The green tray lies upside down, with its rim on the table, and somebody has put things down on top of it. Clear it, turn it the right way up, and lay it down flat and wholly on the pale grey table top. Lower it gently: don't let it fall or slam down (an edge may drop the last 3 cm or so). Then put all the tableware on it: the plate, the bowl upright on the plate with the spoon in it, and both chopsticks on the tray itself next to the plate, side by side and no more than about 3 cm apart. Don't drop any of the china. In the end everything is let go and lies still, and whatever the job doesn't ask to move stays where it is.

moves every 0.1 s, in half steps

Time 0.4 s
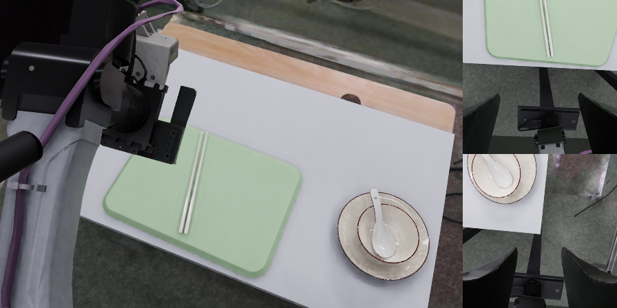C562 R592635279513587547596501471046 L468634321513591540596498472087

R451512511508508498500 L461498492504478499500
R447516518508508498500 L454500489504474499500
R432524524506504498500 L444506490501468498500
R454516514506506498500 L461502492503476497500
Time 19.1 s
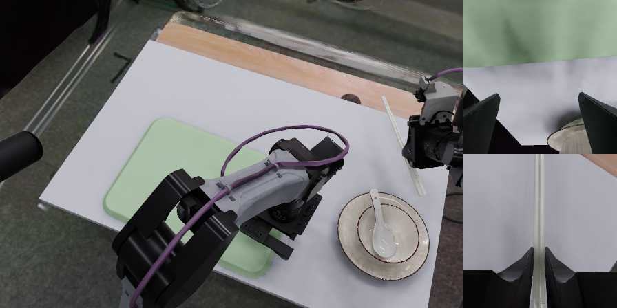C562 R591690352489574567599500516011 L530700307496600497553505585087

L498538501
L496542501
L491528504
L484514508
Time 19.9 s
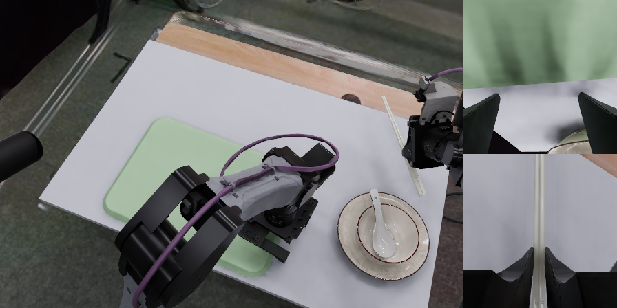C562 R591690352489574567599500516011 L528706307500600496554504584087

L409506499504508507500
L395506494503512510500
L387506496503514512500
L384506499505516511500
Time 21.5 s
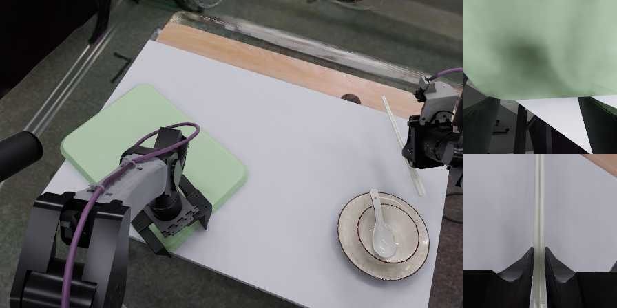C562 R591690352489574567599500516011 L475706308502600496577501564087

L418502517505526517500
L416502520505522517500
L428502519505518517500
L435502519504516515500
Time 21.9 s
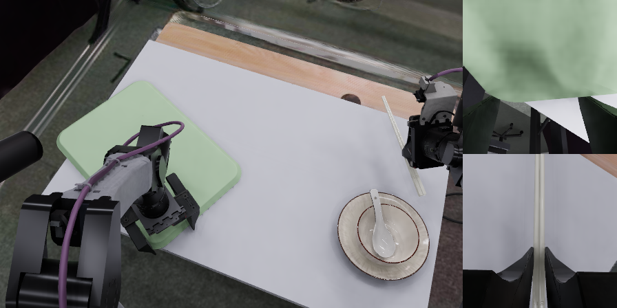C562 R591690352489574567599500516011 L469706309502600497582500557087

L437500520504514515500
L438500522505512517500
L440500524505510517500
L442500523505508517500
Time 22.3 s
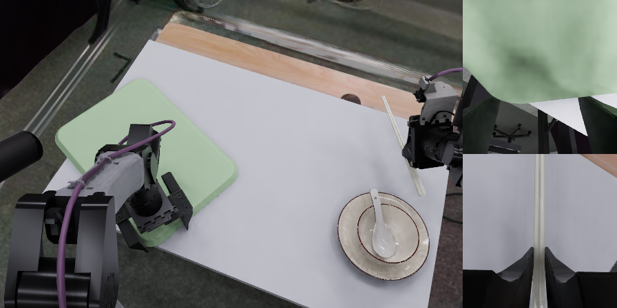C562 R591690352489574567599500516011 L465706310503600497585499552087

L442500523505508517500
L442500523503506520500
L446500522503506520500
L450500521503504520500
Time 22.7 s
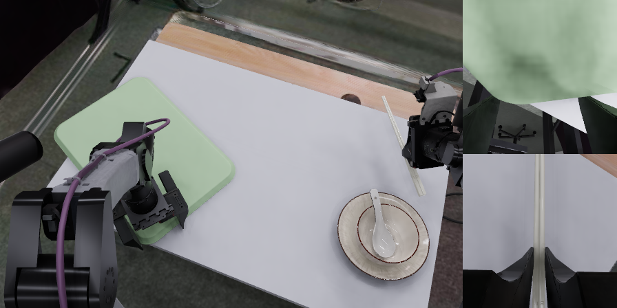C562 R591690352489574567599500516011 L463706311503600497587499549087

L453500518505502519500
L455500518505500519500
L456500515503498520500
L456500515503498520500
L457500517505498519500
L457500517505498519500
L456500515503498520500
L468494496503500518500
L477488477505500517500
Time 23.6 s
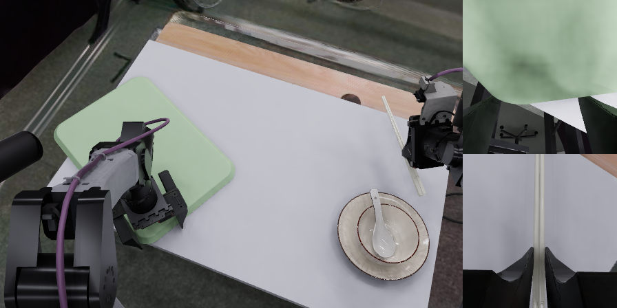C562 R591690352489574567599500516011 L463706310503600497587499549087

L458490467503502520500
L441490464504502515500
L439492481503502512500
L440492491503504512500
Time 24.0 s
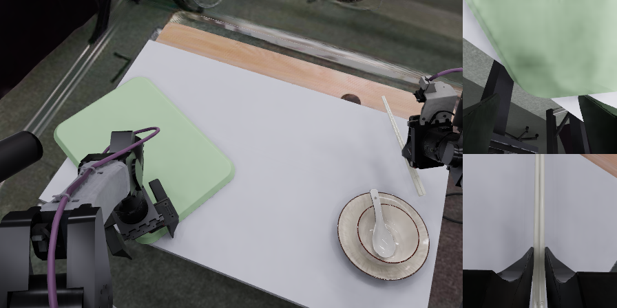C562 R591690352489574567599500516011 L458706306499600497587502550087

L434492507505508511500
L422492516504508509500
L411492525505508511500
L411492538505510511500
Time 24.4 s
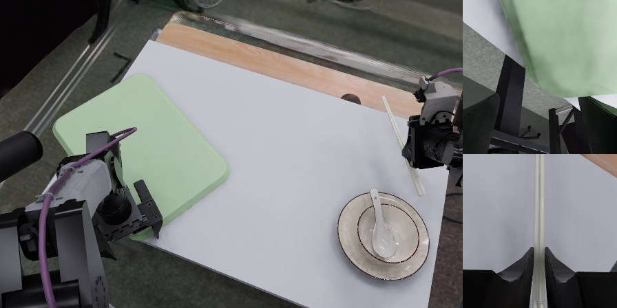C562 R591690352489574567599500516011 L450706306500600497587502549087

L408492544505512511500
L404490545505512513500
L405490547505510513500
L405490547505510513500
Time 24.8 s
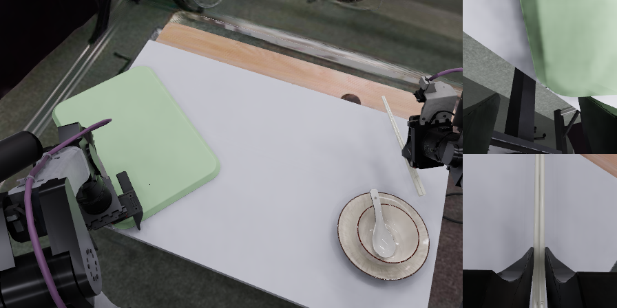C562 R591690352489574567599500516011 L440706311500600497588501547087

L405490549505510513500
L407490549505510513500
L427490537504510514500
L432490534503508512500
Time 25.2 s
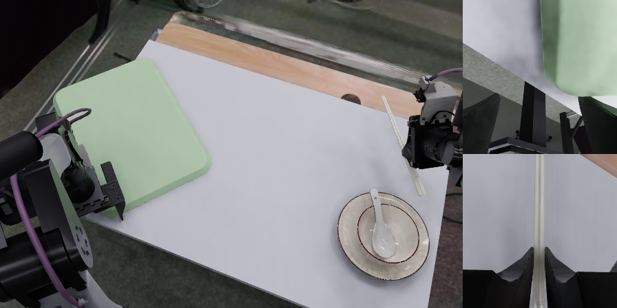C562 R591690352489574567599500516011 L431706316500600498590501544087

L434492534503506512500
L432492534503504512500
L443492527503504512500
L446492524503504512500
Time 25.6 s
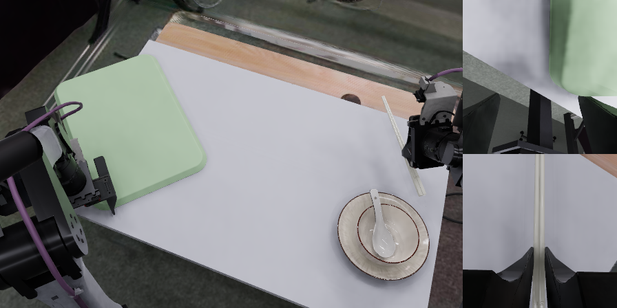C562 R591690352489574567599500516011 L426706319499600498591502542087

L448492522503504510500
L448492522504502509500
L450492521504502509500
L452492521503502510500
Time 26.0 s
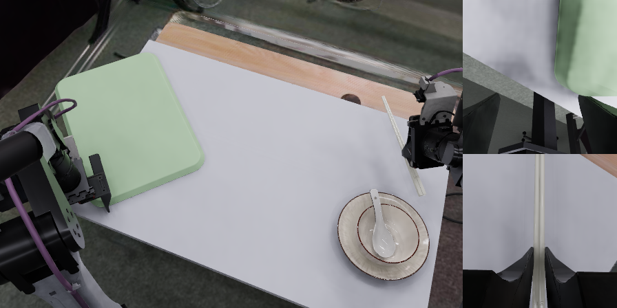C562 R591690352489574567599500516011 L423706321499600498591502541087

L452492523503502510500
L454492520504502509500
L459492517504500509500
L464492513504500509500
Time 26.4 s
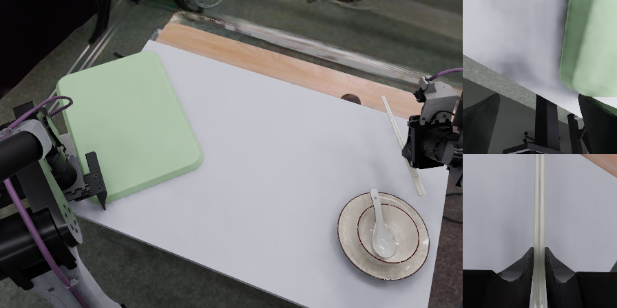C562 R591690352489574567599500516011 L421706322499600498592502540087

L467492515503500510500
L469492514503500510500
L469492514504500509500
L468492512504500509500
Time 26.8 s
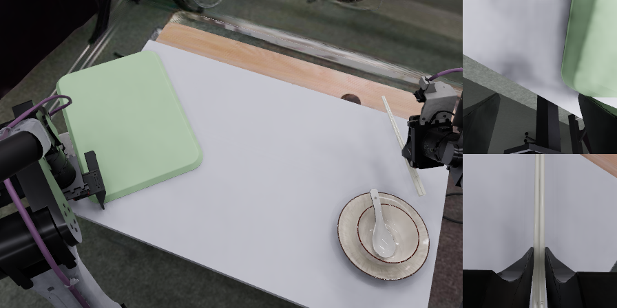C562 R591690352489574567599500516011 L420706322498600498592503540087

L474492511504500507500
L481494507502500506500
L493496504
hold
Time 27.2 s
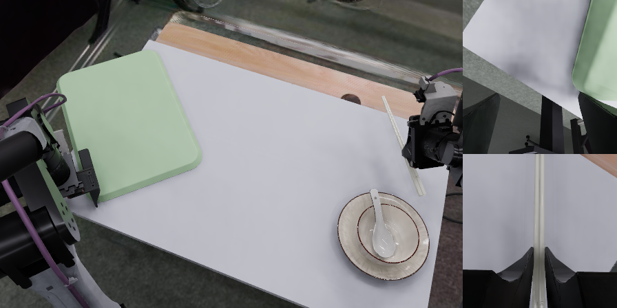C562 R591690352489574567599500516011 L417705323494600499591506540087

hold
hold
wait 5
L506470498502500499475
L507442494502500499475
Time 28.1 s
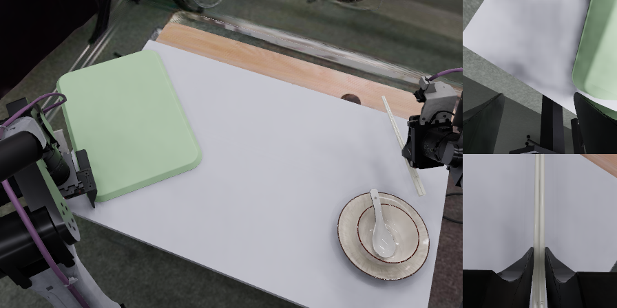C562 R591690352489574567599500516011 L417704323495600497591506540070

L513434501506500500485
L516434514514500505500
L540448533520502505500
L563464544522502505500
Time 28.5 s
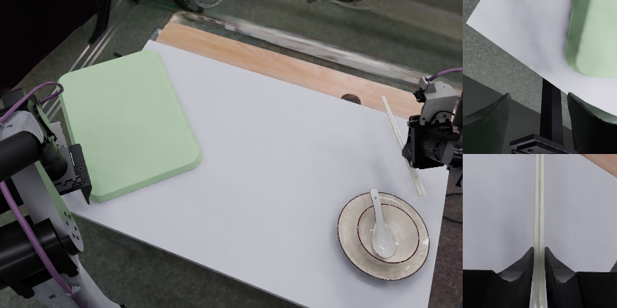C562 R591690352489574567599500516011 L419697325493600501592506539062

L583474551523500502500
L589482547525496502500
L590488537520494499500
L589490533520494499500
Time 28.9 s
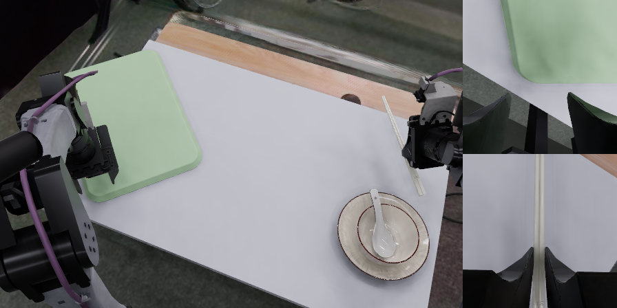C562 R591690352489574567599500516011 L431695335490598515593504536062

L564492516514492498500
L562490515514492498500
L566490522516494500500
L581490533521496501500
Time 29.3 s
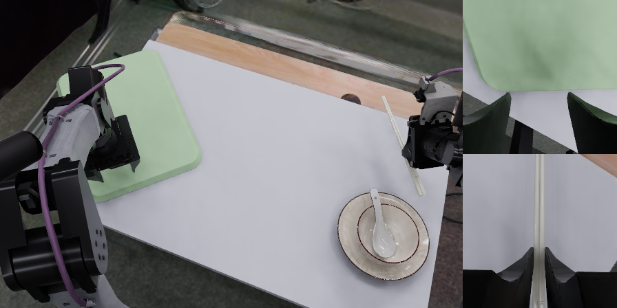C562 R591690352489574567599500516011 L441695342491597524593500536062

L562490515515494500500
L555490513513492501500
L557490520515492502500
L570490531520494505500
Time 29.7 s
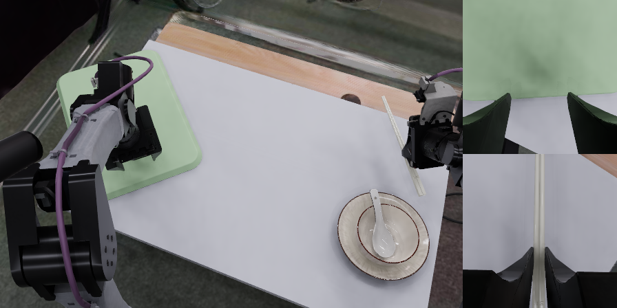C562 R591690352489574567599500516011 L452694349491594533594497535062

L553492515513494503500
L549496514513492503500
L553496521516492504500
L565496529518494506500
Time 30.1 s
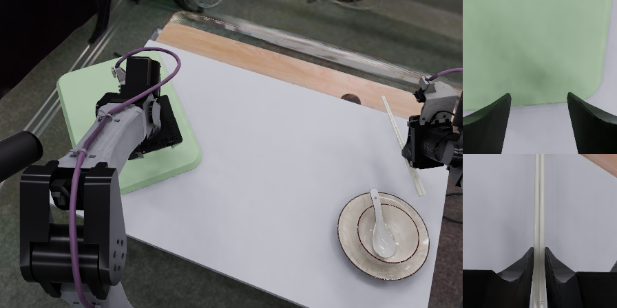C562 R591690352489574567599500516011 L461692355490590543594495533062

L551502512509494504500
L546506517509492504500
L551506528514492505500
L566504541517494504500
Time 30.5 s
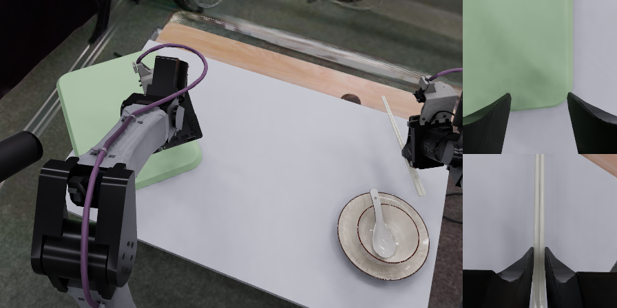C562 R591690352489574567599500516011 L471693359489586550594494532062

L549500529513494503500
L546496534513492503500
L552496540517492504500
L569496550522494505500
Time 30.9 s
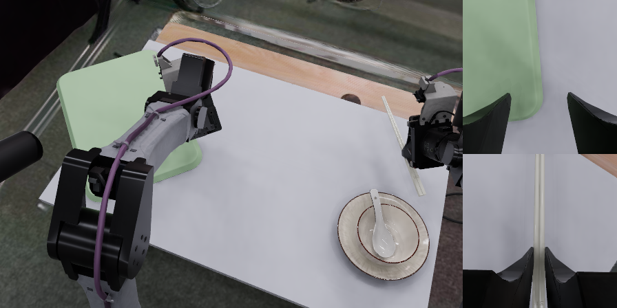C562 R591690352489574567599500516011 L480692366488581557595492531062

L551498528514496505500
L542504526512494505500
L542508533516492504500
L537528532513492503500
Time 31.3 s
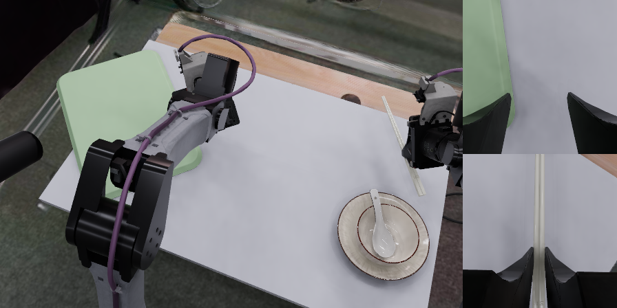C562 R591690352489574567599500516011 L488693372487576564595491530062

L529548515509494502500
L510556506503494503500
L498562492499494504500
L484556477495496505500
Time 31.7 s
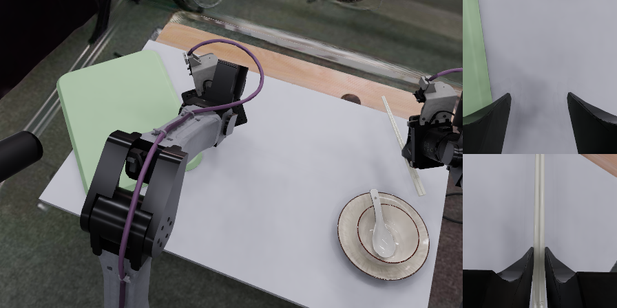C562 R591690352489574567599500516011 L491698376487572568595488530062

L473548468493496504500
L473534468493496504500
L478522473495498503500
L473514474
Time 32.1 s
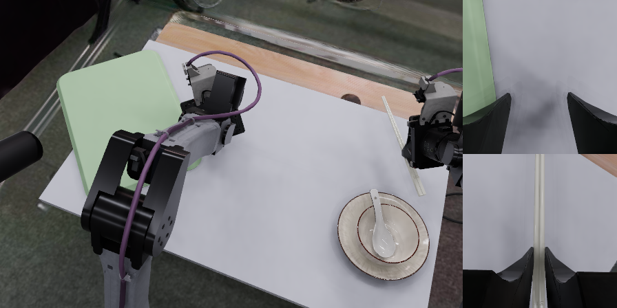C562 R591690352489574567599500516011 L489703373486574566595490530062

L467508469
L463502462
L462502458
L462502458
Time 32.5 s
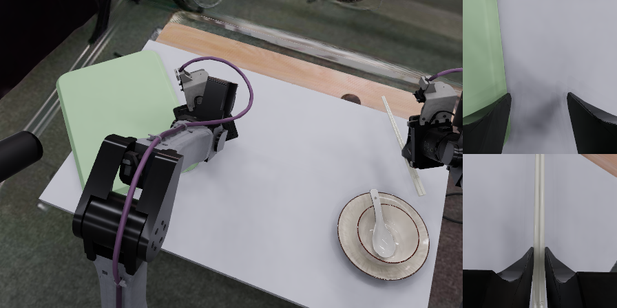C562 R591690352489574567599500516011 L486703370486573567595490531062

L462502456
L460502457
L460502457
L473478466
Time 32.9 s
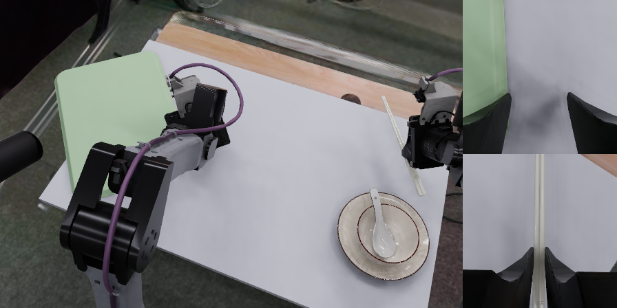C562 R591690352489574567599500516011 L482703366486574566595490531062

L485456475500500500500
L492420484510502489500
L494388491521504478500
L494410491518504481500
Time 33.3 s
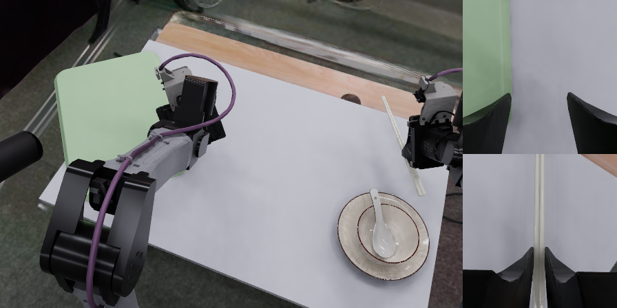C562 R591690352489574567599500516011 L480691366491570571594482529062

L496454485508504490500
L501500479497504497500
L498514478494502500500
L496514478
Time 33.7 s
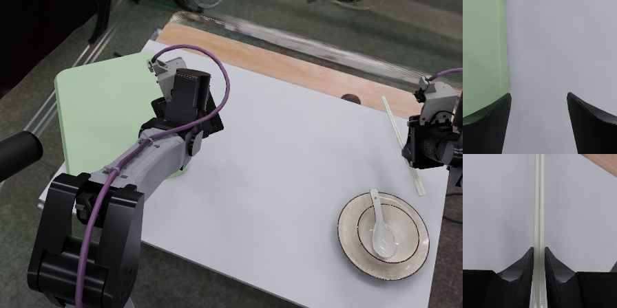C562 R591690352489574567599500516011 L480687366494568573594479528062

L494512479
L496506485
L498498492
L499492496
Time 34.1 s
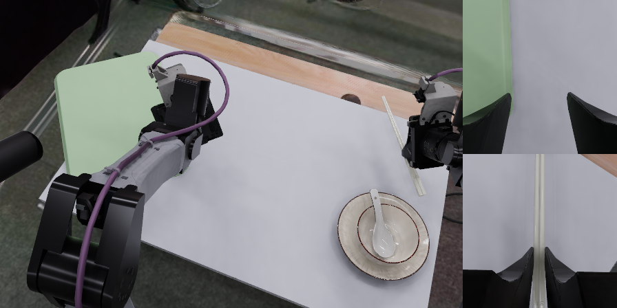C562 R591690352489574567599500516011 L480689364494570571594480528062

L499492498
L500494500
hold
hold
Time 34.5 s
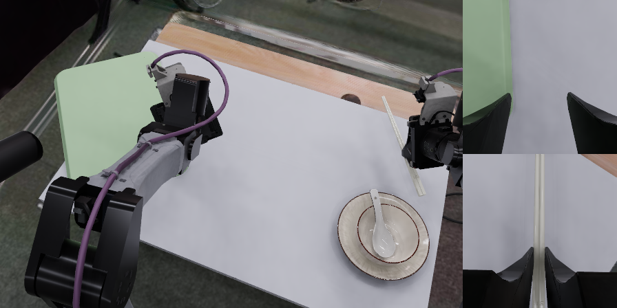C562 R591690352489574567599500516011 L480688363494569572594479528062

hold
L464472503505500488500
L429442506509500479500
L409440509511498472500
L420454508513502472500
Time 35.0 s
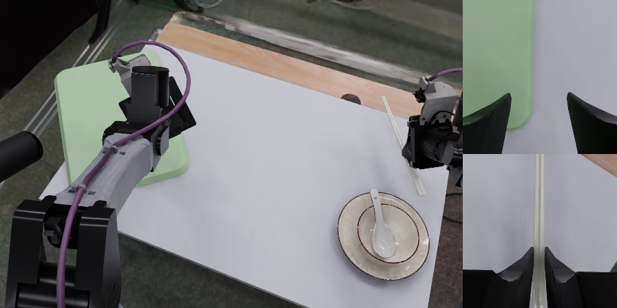C562 R591690352489574567599500516011 L466680365496566575590469532062

L437482504509508471500
L468498502505512478500
L466500505507512478500
L456500507510510477500
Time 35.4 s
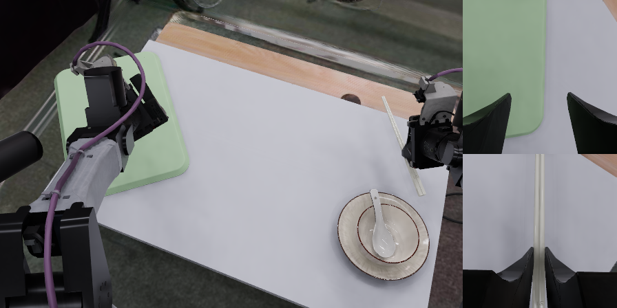C562 R591690352489574567599500516011 L455678365503563578585457530062

L436504506511508472500
L458510505507508478500
L462518506504510476500
L456528507504512474500
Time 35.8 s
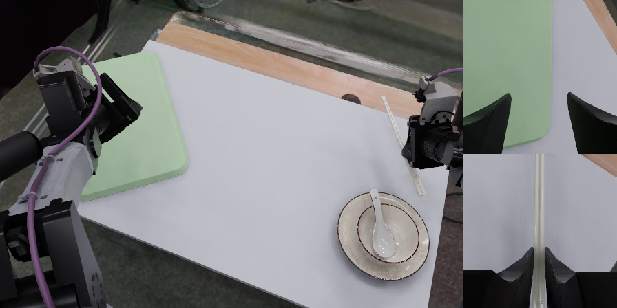C562 R591690352489574567599500516011 L444677366509556582580446528062

L436530508505510470500
L455522510504508476500
L458510515509510477500
L448498524514510476500
